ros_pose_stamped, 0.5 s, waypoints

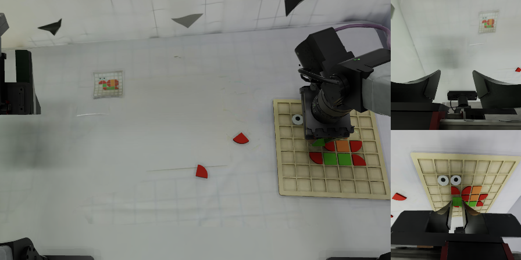R 263 -222 36, 21 -12 -97, -1 -99 12, 24. L 275 349 148, 42 -1 -91, -1 -100 0, 87. Camera 6 11 682, 39 2 -92, 1 -100 -2
right_pose: {position: {x: 0.2627, y: -0.2221, z: 0.0355}, orientation: {x: 0.993, y: 0.003, z: 0.105, w: 0.061}}
right_gripper: {position: 0.0240}
left_pose: {position: {x: 0.2749, y: 0.3494, z: 0.1478}, orientation: {x: 0.977, y: -0.005, z: 0.213, w: 0.003}}
left_gripper: {position: 0.0870}

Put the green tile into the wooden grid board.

right_pose: {position: {x: 0.2599, y: -0.2226, z: 0.0258}, orientation: {x: 0.994, y: 0.004, z: 0.089, w: 0.066}}
right_gripper: {position: 0.0217}
left_pose: {position: {x: 0.2748, y: 0.3493, z: 0.1476}, orientation: {x: 0.977, y: -0.005, z: 0.213, w: 0.003}}
